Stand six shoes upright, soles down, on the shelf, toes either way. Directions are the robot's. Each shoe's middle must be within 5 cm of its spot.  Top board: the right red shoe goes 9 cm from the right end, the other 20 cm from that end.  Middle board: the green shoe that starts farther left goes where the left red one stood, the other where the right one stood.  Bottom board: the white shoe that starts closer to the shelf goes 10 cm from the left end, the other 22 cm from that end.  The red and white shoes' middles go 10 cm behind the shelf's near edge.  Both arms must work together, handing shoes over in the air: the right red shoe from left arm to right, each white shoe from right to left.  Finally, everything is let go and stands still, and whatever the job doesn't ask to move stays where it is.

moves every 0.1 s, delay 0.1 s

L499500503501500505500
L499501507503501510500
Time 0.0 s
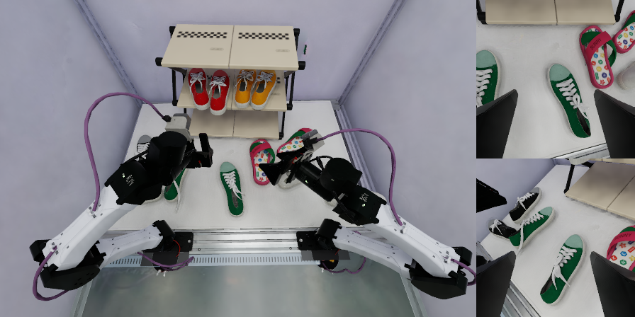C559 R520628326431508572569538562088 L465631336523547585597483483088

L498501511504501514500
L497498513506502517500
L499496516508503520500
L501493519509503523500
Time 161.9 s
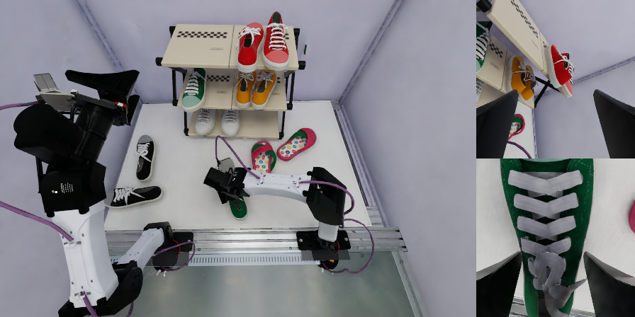C559 R491695323489589544593494535072 L437573344516489598543411483087

R497440505503486509490 L517528491493517501500
R500434507504482512490 L519532489492520501500
R501433508505478514490 L522534487491522501500
R505439506505474514490 L522541486490523501500
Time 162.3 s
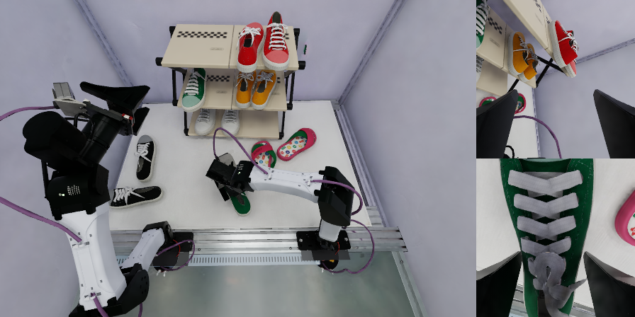C559 R493685325480589540587497549072 L441583341531497595540410485087

R509446505505472513490 L523544485489525501500
R511457501505471512490 L522546485490525501500
R510463500505470511490 L521546484490526502500
R507464500505469512490 L521546483491526502500
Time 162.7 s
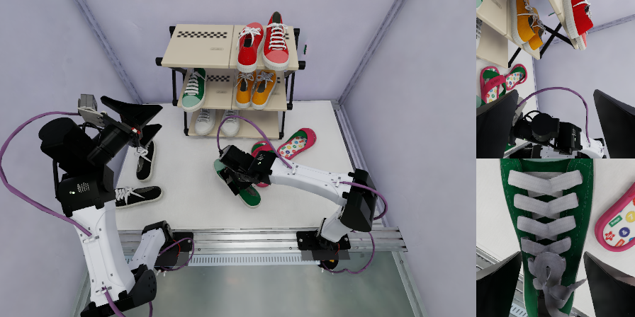C559 R500676326467588534573501568072 L445597338549509587536407489087

R504463500505469513490 L521545483492526502500
R503462500506469515490 L520546483492525502500
R503463499506469515490 L518547484492525501500
R498467497506476514490 L513533487495519501500
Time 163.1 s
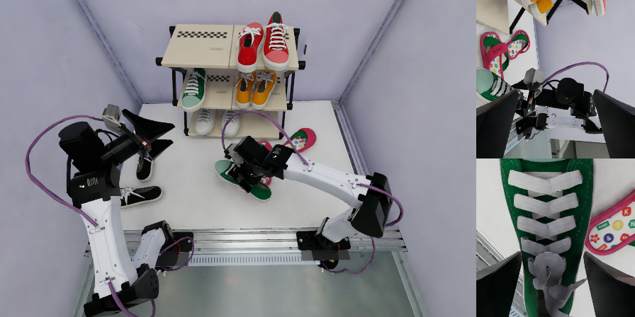C559 R505672328457587524555504584072 L450611335566517573534406491087

R497468497506477513490 L513534488494519500500
R499469495505476513490 L514536487494520500500
R502469495505474513490 L517543486492523500500
R505467496505474513490 L519547485491524499500
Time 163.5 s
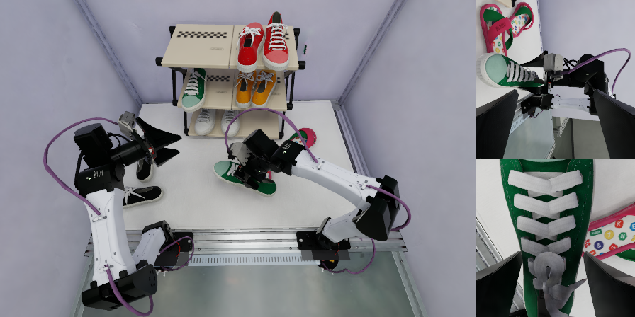C559 R507669330449584516538505592072 L452622333576523561533406494087

R500470493505479512490 L516534487494519499500
R497469491504479512490 L517533485494519498500
R495468492504479513490 L518530484496519498500
R495468493504483513490 L517524486497518497500
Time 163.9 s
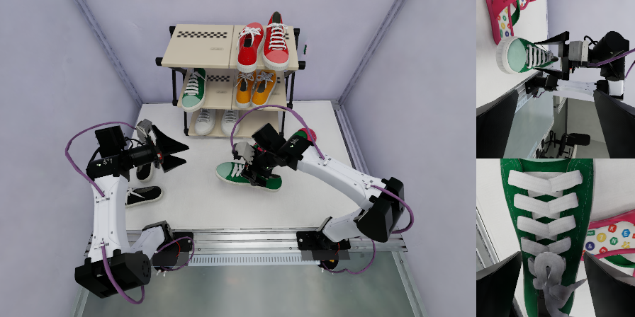C559 R510669330445583509524505597072 L455633332583528548533406499087

R493467495504485513490 L517525487495516496500
R489466494505487513490 L516520487496515496500
R488465493504488513490 L517517486497514496500
R488466495504490513490 L516515488496513496500
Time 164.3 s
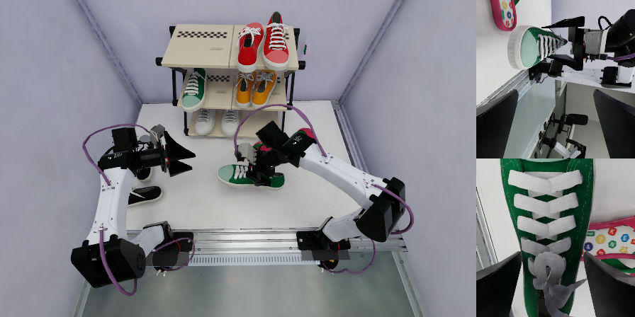C559 R512668329443582503514506599072 L459641331589530535532405501087

R488466496504492512490 L512509489498510496500
R488467496503492512490 L512505490499509496500
R488468495503493512490 L512503491499507496500
R488468496503493512490 L513504491499507496500
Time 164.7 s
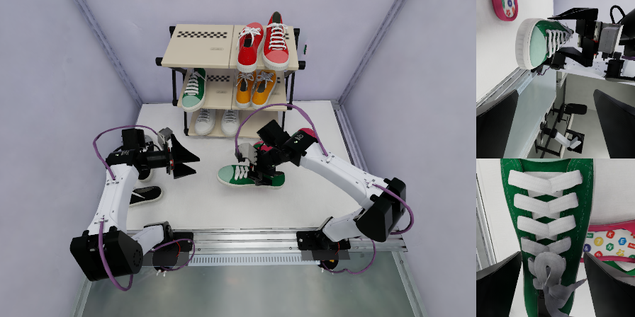C559 R512667329442581501508505600072 L462646329591531527532405501087

R489470496503493511490 L512503493499507496500
R489470496503493511490 L511502494499506496500
R489469496502493511490 L511501495499506496500
R488470496502494511490 L510501495498505496500
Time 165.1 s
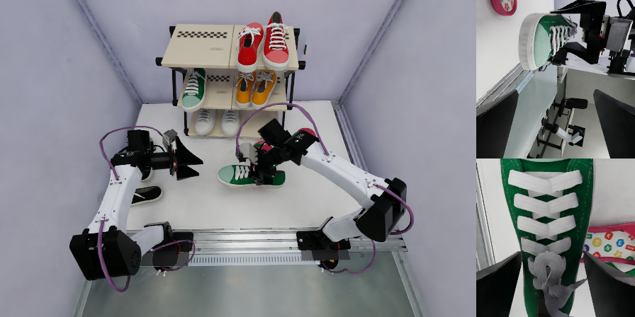C559 R512666330442581500506504600072 L464647328592531524532405500087

R488471495502494511490 L508499496499504496500
R487473495502495511490 L506498497499503497500
R488474495501496511490 L505498496499503497500
R489476496501496510490 L505497496499503497500
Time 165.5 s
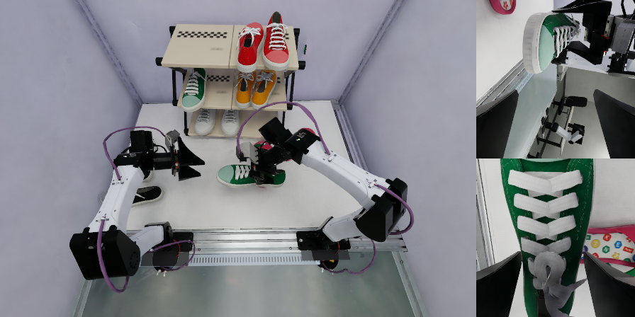C559 R511664329439579499503504600072 L465648328592531523531405500087

R491480496501497508490 L504498495499503497500
R495486496501498505490 L504498496499503497500
R498492497501499503490 L502498497499502497500
R500497499 L502498498
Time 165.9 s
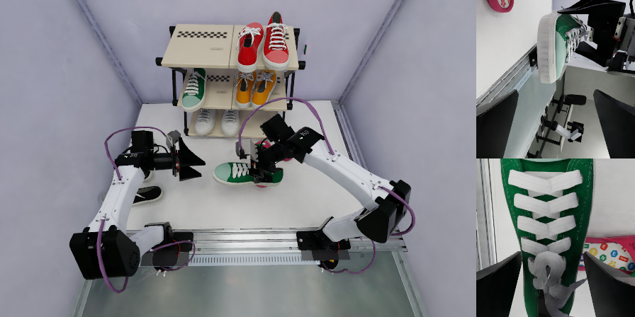C559 R509659329434575497500503600072 L466648327593529521530405500087

hold
R500502501
R500503501
R500503501
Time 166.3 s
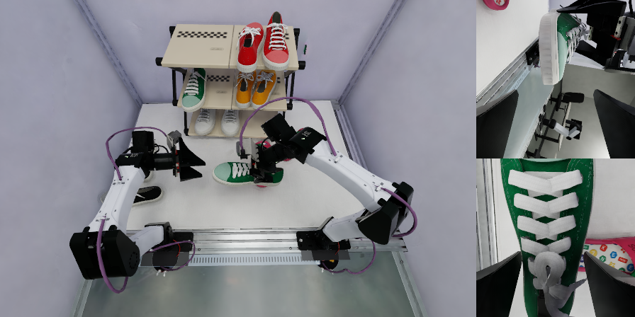C559 R509659328433574497500503600072 L466647327594528520529404501087

R500503501
R500502501
R500502501
R500503501
R500502501
R500502501 L506502504501498501500
R501502501 L513503508501496502500
R501502501 L519505507501496502500
R501502502 L520504508503494503500
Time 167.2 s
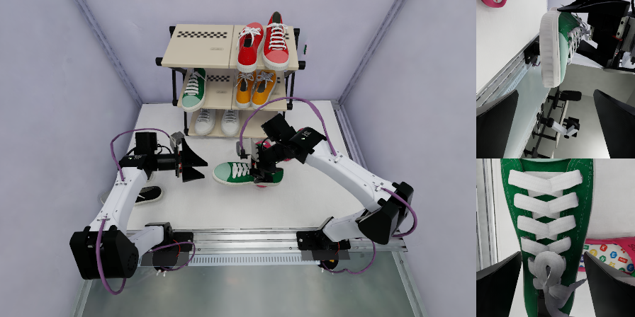C559 R509659328433574497500503600072 L470649326594528518528404503087

R500502501 L520504509504494503500
R500502501 L520504509503494503500
R500502501 L518502511503494502500
R500502501 L515501513504493502500
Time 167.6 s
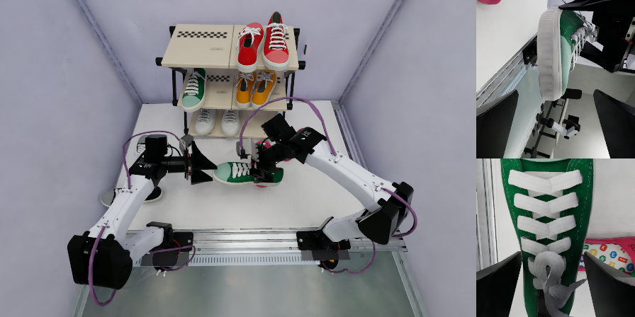C559 R509659328433575498500503600072 L476651325595528516528404503087

R500502501 L513502510504494502500
L513503506504496502500
L508501506504496502500
L503500507504495502500
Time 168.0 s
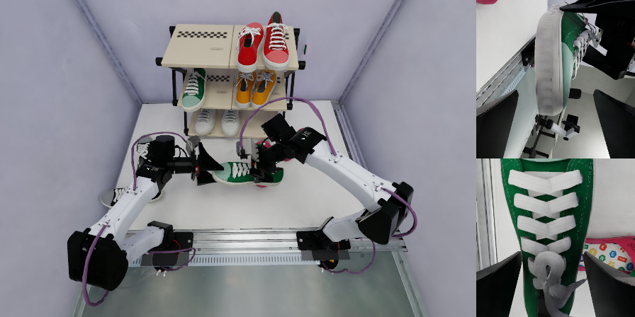C559 R509659329434575498500503600072 L482653324595529515528404503087

L499498510504494502460
L499499509504495502460
L498499509504495502460
L498498509504495502460
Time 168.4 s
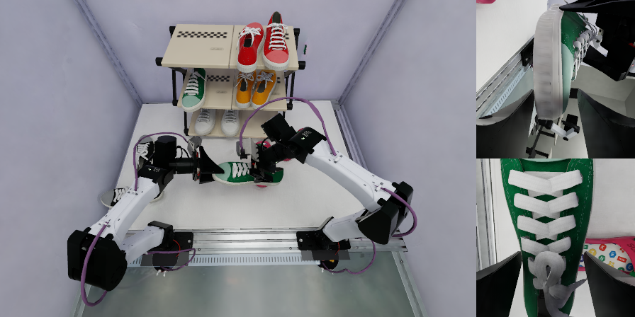C559 R509659329434575498500503600072 L482653324595529516528404504047

L498498507504496502460
L499496505504497501462
R501501499 L500496504503498501462
R501502498 L500497504502498501462
